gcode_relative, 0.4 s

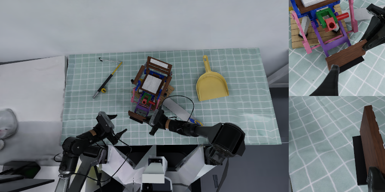R 168 45 105, 26 84 -48, 89 -40 -21, 10. L 125 158 243, 46 -61 -64, -80 -60 -1, 76. Camera 0 -11 1062, 30 6 -95, 1 -100 -6

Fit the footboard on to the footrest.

T1 G91 G1 X1.5 Y-3.3 Z-9.5 A-0.2 B-0.5 C-0.1 S0.0
T2 G91 G1 X0.0 Y0.0 Z0.0 A0.0 B0.0 C0.0 S76.4
